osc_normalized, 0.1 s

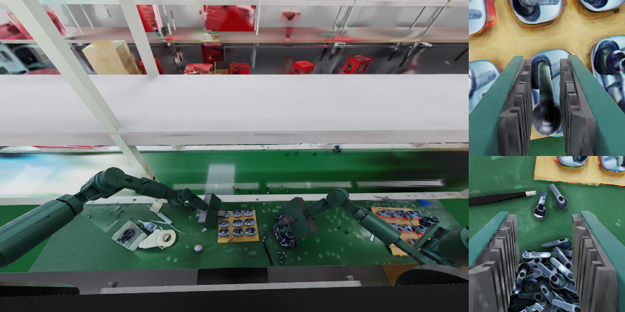R 288 -234 143, -7 50 -86, 99 14 0, 25. L 355 47 66, -8 -49 -87, -99 16 0, 13. Base. Camera 60 0 953, 64 -2 -76, -2 -100 1

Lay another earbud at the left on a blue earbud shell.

[0.000, 0.000, 0.000, 0.000, 0.000, 0.000, 0.37, -0.014, -0.006, -0.029, 0.005, 0.001, -0.003, 0.77, 0.000, 0.000, 0.000]
